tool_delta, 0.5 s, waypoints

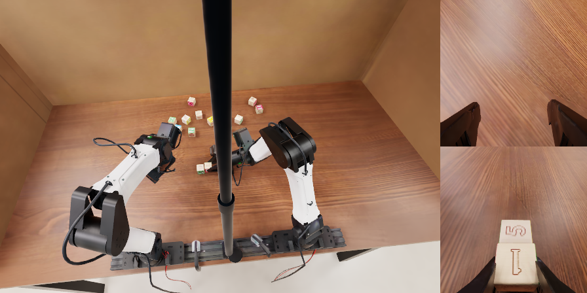R -68 874 480, -91 40 -11, -12 0 99, 30. L -251 770 413, -34 91 25, 57 -1 82, 59. Camera 901, -2 83 55, 100 3 0

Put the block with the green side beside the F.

R497501502500500501486 L500500500500500500501
